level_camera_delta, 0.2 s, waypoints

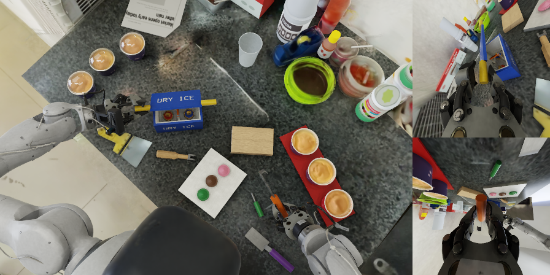R 216 1038 69, -30 80 53, -83 5 -55, 20. L -193 1024 376, 95 19 26, 6 69 -72, 24. Camera 1174, 0 97 26, 100 0 0

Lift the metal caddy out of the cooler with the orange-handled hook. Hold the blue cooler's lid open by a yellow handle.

R486492514505499504480 L499494507494500500498
